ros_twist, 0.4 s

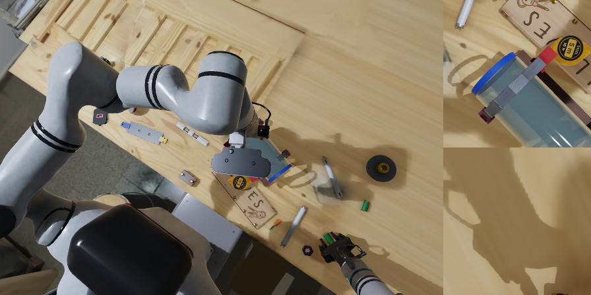R 247 -372 32, 22 19 -96, -90 41 -13, 32. L 363 -36 201, 15 -9 -98, -41 90 -14, 40. Camera 228 -95 763, 11 19 -97, 54 -84 -10

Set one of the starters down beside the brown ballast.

right_twist: {linear: {x: 0.007, y: 0.004, z: -0.026}, angular: {x: 0.00, y: 0.00, z: 0.00}}
right_gripper: {position: 0.031}
left_twist: {linear: {x: 0.000, y: 0.000, z: 0.000}, angular: {x: 0.00, y: 0.00, z: 0.00}}
left_gripper: {position: 0.040}
